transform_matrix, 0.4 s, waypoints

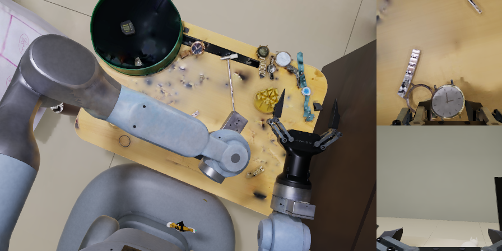R 475 -188 350, 98 19 3, 19 -98 1, 103. L 311 -30 56, 3 15 -99, -25 -96 -15, 42. Camera 293 9 1056, 4 1 -100, 37 -93 1
right matrix: -0.033 0.185 0.982 0.475 0.003 -0.983 0.185 -0.188 0.999 0.009 0.032 0.350; gripper: 0.103
left matrix: 0.968 -0.248 0.030 0.311 -0.250 -0.957 0.146 -0.030 -0.008 -0.149 -0.989 0.056; gripper: 0.042

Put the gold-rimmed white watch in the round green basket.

right matrix: -0.032 0.185 0.982 0.475 0.004 -0.983 0.185 -0.188 0.999 0.010 0.031 0.350
left matrix: 0.837 -0.543 0.070 0.424 -0.546 -0.836 0.049 0.079 0.032 -0.079 -0.996 0.094; gripper: 0.028
